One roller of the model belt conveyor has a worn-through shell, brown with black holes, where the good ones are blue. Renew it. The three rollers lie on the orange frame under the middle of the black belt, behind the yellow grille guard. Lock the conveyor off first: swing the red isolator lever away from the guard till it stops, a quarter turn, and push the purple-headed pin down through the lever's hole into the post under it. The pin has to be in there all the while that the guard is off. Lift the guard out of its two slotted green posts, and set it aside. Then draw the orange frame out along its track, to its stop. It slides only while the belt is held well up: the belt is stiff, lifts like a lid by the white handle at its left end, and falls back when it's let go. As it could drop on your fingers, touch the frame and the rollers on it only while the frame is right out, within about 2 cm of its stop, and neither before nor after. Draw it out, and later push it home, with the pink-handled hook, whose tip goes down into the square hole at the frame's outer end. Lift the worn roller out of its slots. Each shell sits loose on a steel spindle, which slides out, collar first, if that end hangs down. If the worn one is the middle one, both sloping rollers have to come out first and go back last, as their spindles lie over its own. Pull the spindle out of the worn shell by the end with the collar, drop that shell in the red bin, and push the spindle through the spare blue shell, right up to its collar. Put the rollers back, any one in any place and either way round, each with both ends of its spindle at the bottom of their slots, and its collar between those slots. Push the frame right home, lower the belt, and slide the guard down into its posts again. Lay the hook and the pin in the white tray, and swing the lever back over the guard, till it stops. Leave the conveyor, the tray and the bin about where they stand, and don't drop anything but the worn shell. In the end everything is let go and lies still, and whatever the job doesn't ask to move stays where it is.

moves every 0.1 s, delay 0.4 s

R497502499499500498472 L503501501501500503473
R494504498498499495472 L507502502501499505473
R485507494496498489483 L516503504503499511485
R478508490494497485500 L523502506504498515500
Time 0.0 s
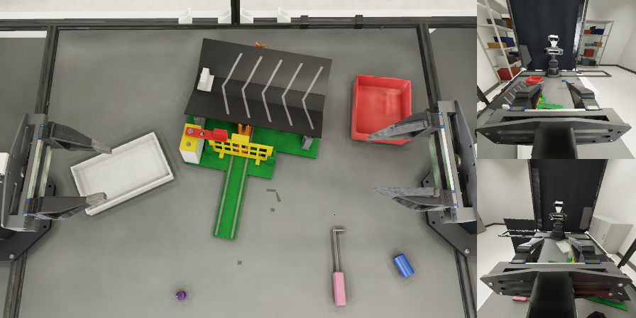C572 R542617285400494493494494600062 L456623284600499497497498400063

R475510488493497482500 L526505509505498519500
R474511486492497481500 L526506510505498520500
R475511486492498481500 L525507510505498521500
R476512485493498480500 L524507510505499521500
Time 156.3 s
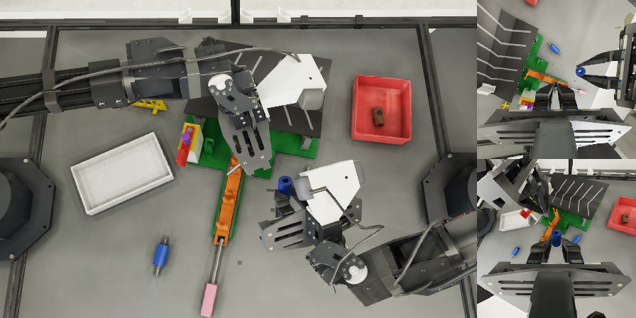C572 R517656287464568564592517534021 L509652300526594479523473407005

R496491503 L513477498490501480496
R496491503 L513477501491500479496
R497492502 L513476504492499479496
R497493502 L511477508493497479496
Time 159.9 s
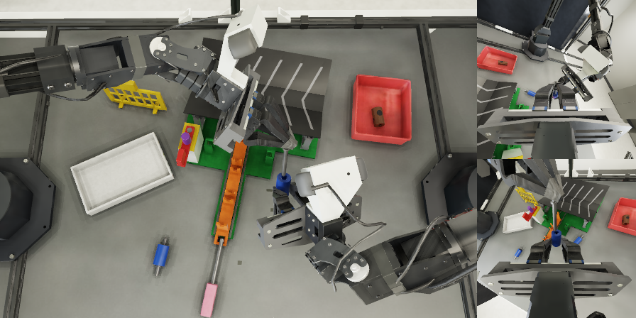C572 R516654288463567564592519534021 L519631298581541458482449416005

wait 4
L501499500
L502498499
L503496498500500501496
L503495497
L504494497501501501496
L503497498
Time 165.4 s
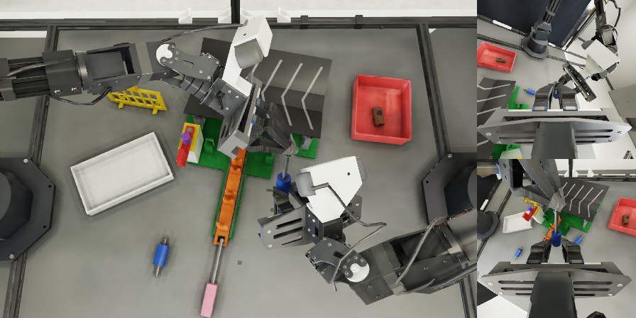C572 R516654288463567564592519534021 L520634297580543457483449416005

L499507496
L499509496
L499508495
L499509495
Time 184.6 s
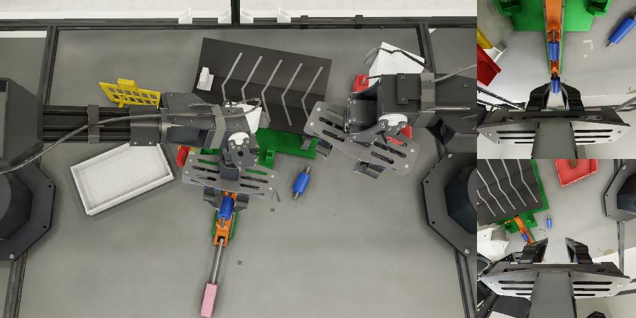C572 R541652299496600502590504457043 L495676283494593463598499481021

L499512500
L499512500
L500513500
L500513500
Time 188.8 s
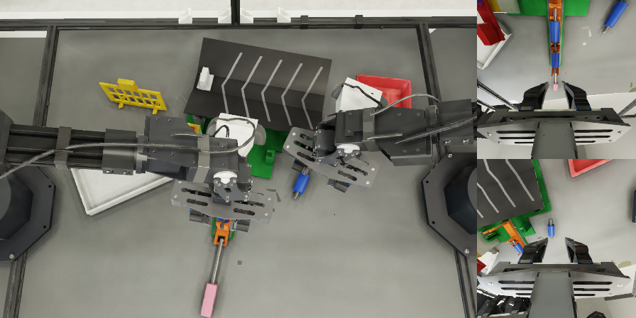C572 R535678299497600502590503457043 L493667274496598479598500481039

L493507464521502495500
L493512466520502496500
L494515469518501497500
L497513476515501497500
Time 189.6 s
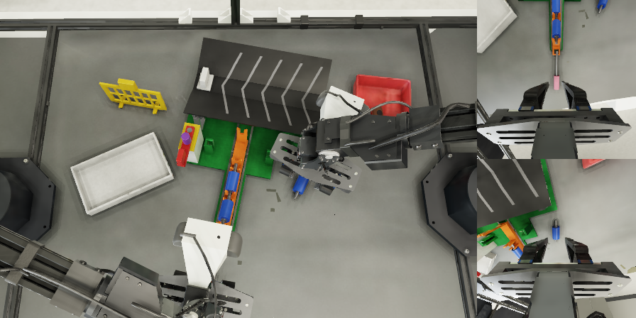C572 R531684300497600502590504457043 L487670250506597525598499480039

L501507491505500498500
L501506492505501498500
L501506491505501499500
L500506491505500499500
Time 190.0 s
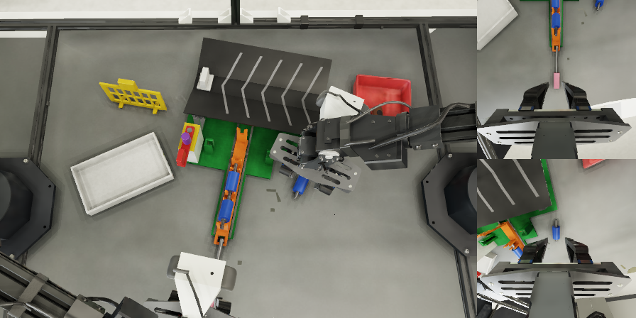C572 R531684300497600502590504457043 L487673245508593535598499480039

L500505492504500499500
L501503494503501499500
L502502496
L502501497
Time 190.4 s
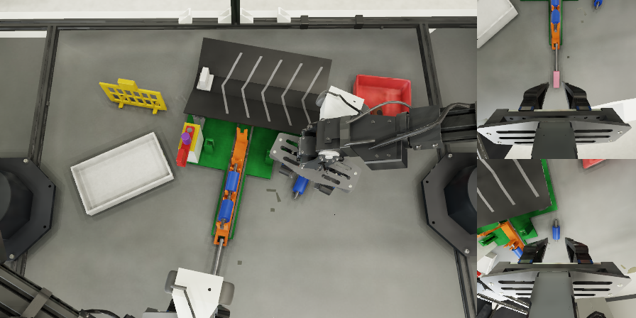C572 R531684300497600502590504457043 L486675242509591539598499479039

L502501498
L501500497
L501500497
L501500497
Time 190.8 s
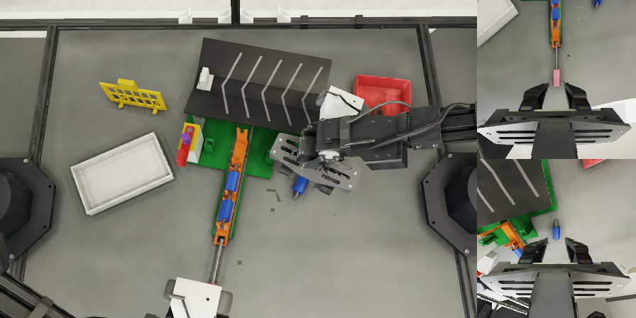C572 R531684300497600502590504457043 L486676241509591541598500479039

L502500498
L502501498
L501501498
hold
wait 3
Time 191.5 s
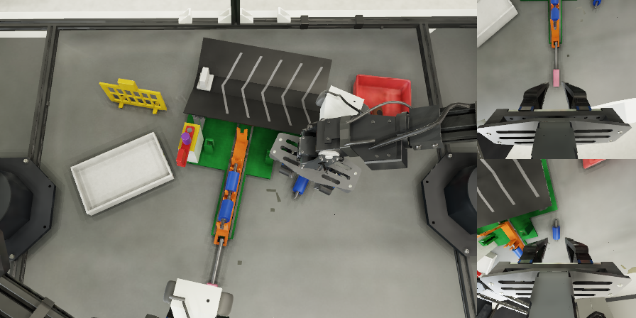C572 R531684300497600502590504457043 L486676241510590542598499479039

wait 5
R500503500
R500506500
R500512500
R502519500
R504518500
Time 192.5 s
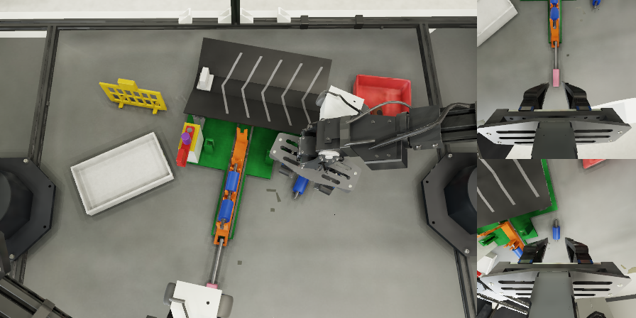C572 R531684300496600502590504457043 L486676241510590542598499479039

R505517500
R505516500
R505515500
R505512500
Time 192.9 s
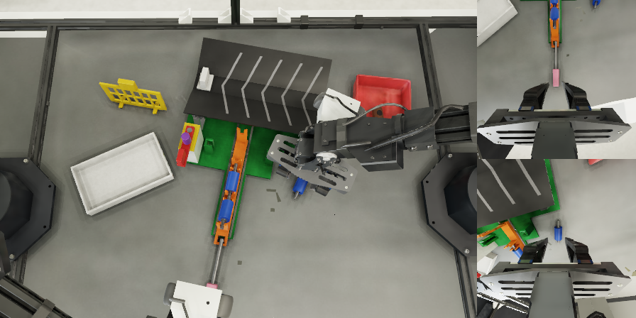C572 R530687300495600502590506457043 L486676241510590542598499479039

R505512500
R505513500
R506513500
R506512500
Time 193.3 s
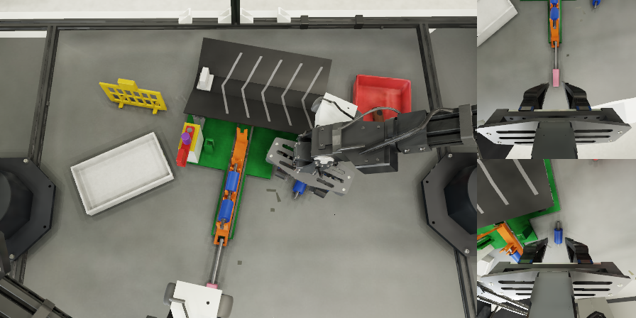C572 R530690300495600502590506457043 L486676241510590542598499479039

R506509500
R506507500
R505505500
R506505500
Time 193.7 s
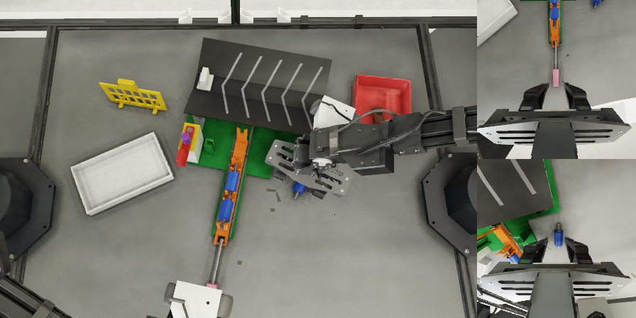C572 R529693300495600502590506457043 L486676241510590542598499479039

R504503500
R504503500
R504503500
R503502500
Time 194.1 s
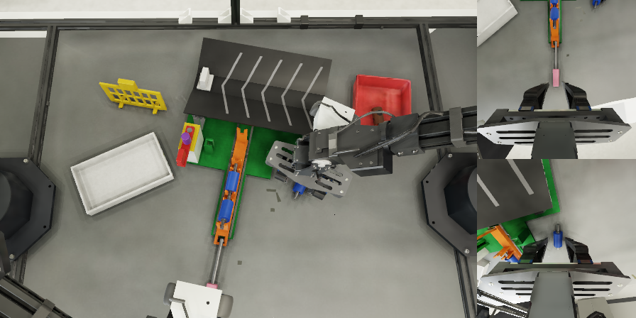C572 R530694300495600502590505457043 L486676241510590542598499479039

R503502500
R503502500
R503502500
R503502500
R503502500
R502502500
R502502500
R502502500
hold
R502501500
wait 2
R502502501
R503502501
R502502501500500500460
R502501501500500500460
R501501501500500500470
R501500501500500500480
R501500501500500500480
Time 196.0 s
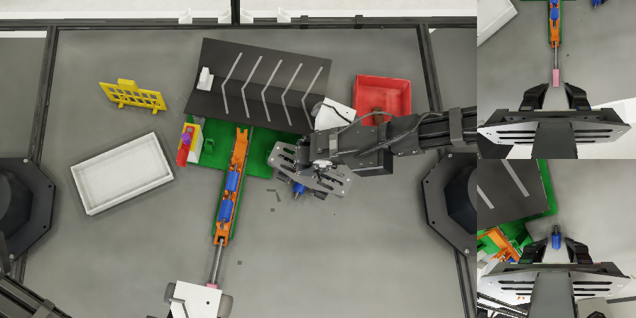C572 R531695300496600502590504457037 L486676241510590542598499479039

R501500501500500500480
R501496501
R500491501
R500478500
R497465500
R484453505503496501490
R474446510505493501490
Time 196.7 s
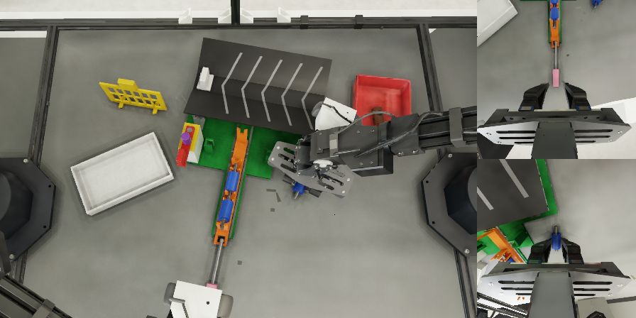C572 R531695300497600502590504457020 L486676241510590542598499479039

R461447516509489499490
R453450520512487498490
R453464520513487497490
R457476517513488497490
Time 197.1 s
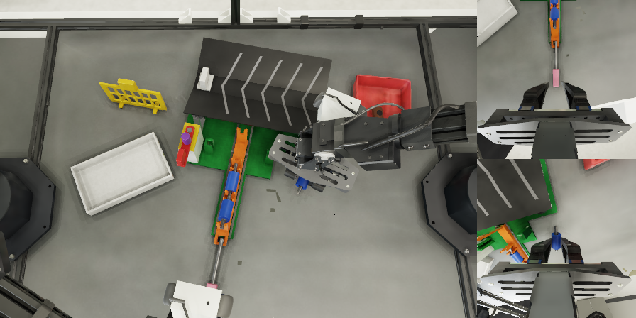C572 R530685301499600503591502458020 L486676241510590542598499479039

R458481515513490498490
R470486509509493499490
R473496507508494499490
R473502507508494500490
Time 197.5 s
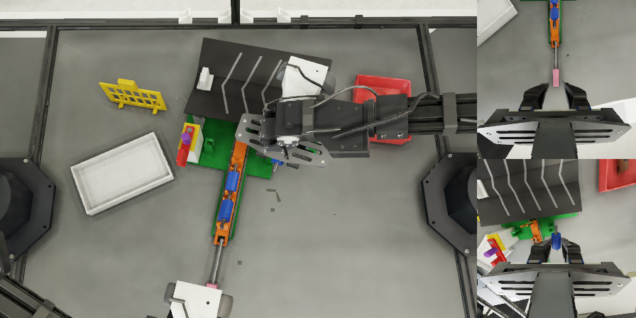C572 R517671309502599516595503470020 L486676241510590542598499479039

R474505507507495500490
R477503505506495500490
R483499503505496500490
R488500499503497501490
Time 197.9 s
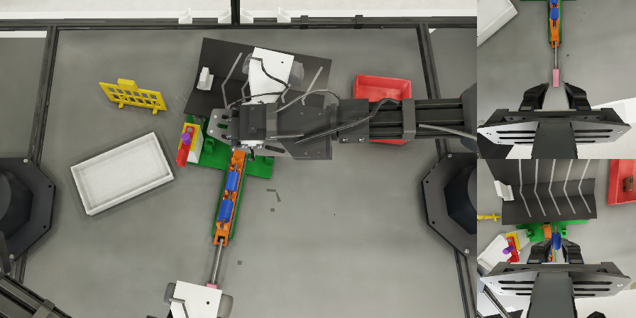C572 R507670314504596527597502477020 L486676241510590542598499479039

R492501497502497502490
R493502496501498502490
R494502496
R496504496
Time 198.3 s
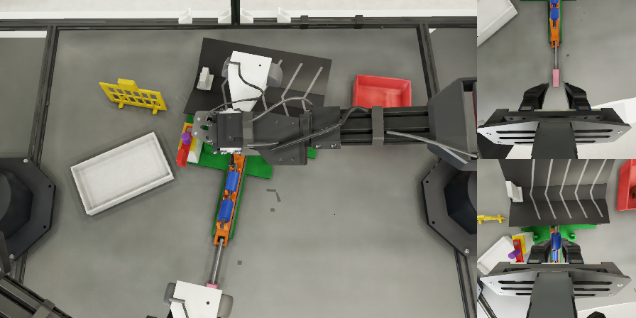C572 R501673317506594533598501480020 L486676241510590542598499479039

R496504496
R497505496
R498502496
R498499496
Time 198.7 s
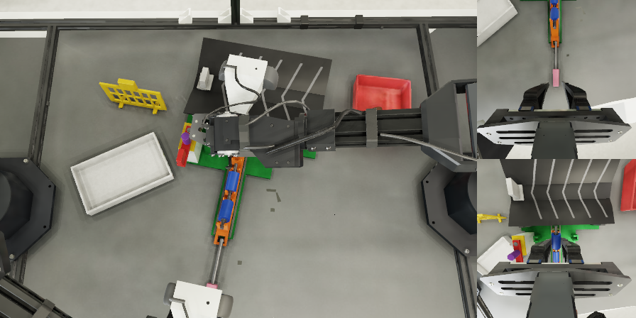C572 R500675317505594533598502481020 L486676241510590542598499479039

R498497496
R497496496
R498497496
R498497496
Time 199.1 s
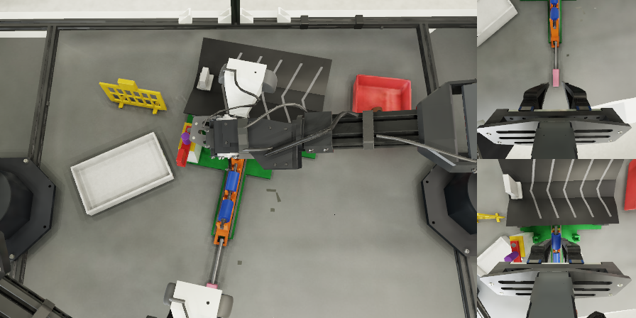C572 R500678317505594533598502481020 L486676241510590542598499479039

R497496496
R498496496
R497496496
R497496496
R498497496
R497496496
R497496496
R497495496
R497495496
R497495496
R497495497
R498496497
R498496499
R499497499
R499496499
R498496499
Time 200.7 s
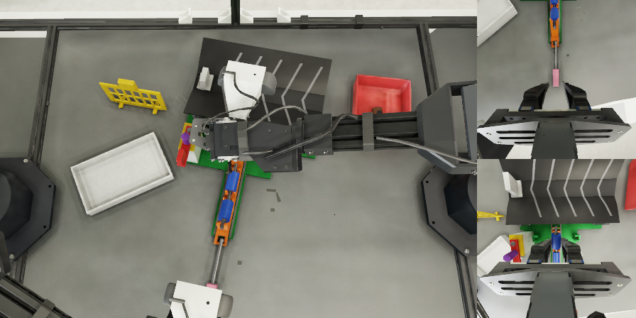C572 R500678316504594533598502481020 L486676241510590542598499479039

R498496499
R499497499
R498496499
R498496499
R499496499
R498497499
R498496499
R499496499
R498497499
R498496499
R499497499
R498497499
R498501498
R499503498
R500505498
R500507498
R500508498
R500508498
R500508498
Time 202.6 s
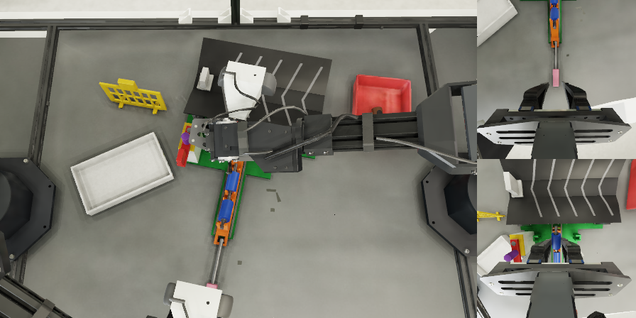C572 R499678316503594534598503481020 L486676241510590542598499479039

R501508498
R500508498
R500508498
R500508498
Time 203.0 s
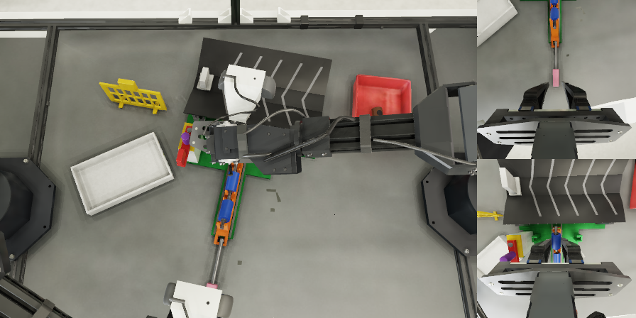C572 R499681316503594534598503481020 L486676241510590542598499479039

R500508498
R501505498
R500502498
R501501498
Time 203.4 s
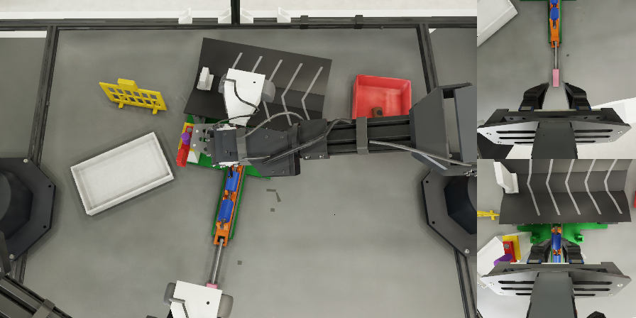C572 R499683316503594534598503481020 L486676241510590542598499479039

R500500499
R500500499500499500520
R500500499500499500520
R501500499500499500517
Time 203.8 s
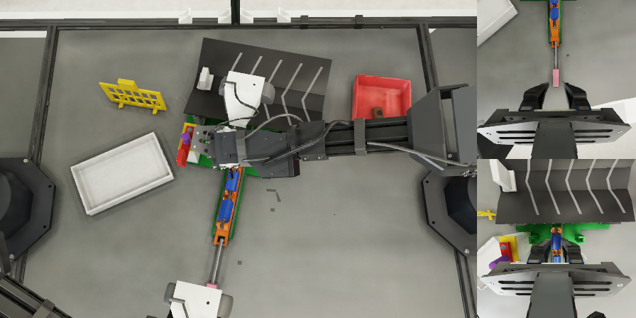C572 R499685316503594534598503481020 L486676241510590542598499479039

hold
hold
hold
hold
R500495499
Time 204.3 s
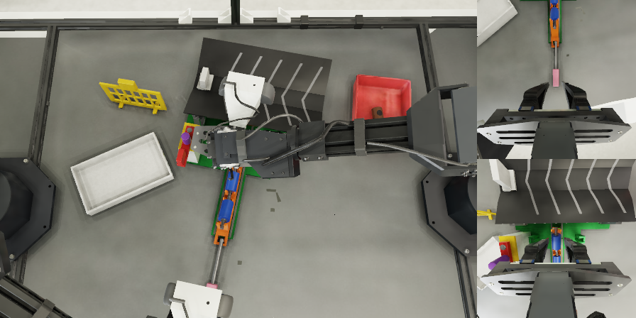C572 R499685316503594534598503482039 L486676241510590542598499479039

R500490499
R499477499
R497465499
R493458504499494502512
R491458508497490502512
R489466513495486501507
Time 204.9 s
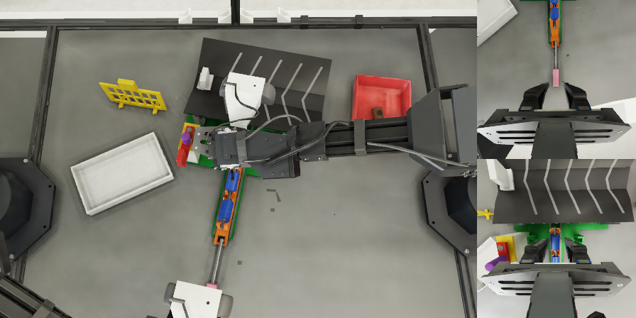C572 R500685316505594534598501482039 L486676241510590542598499479039

R489473519493484501500
R489478522493482501500
R488480522494482502500
R488482521494482503500
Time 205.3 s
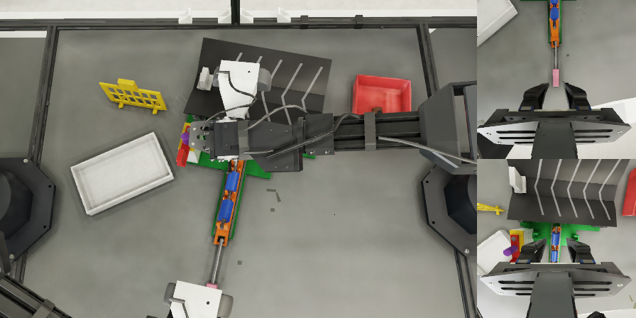C572 R499675316503595532600499492050 L486676241510590542598499479039

R488483520495482503500
R487485521495482503500
R487487522496481503500
R488491521496481503500
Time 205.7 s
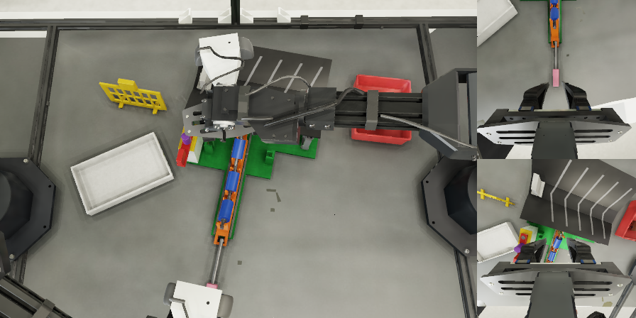C572 R496671322499597525598497517051 L486676241510590542598499479039

R488492522497481504500
R487492521497481504500
R487493522498481505500
R487493521498481505500
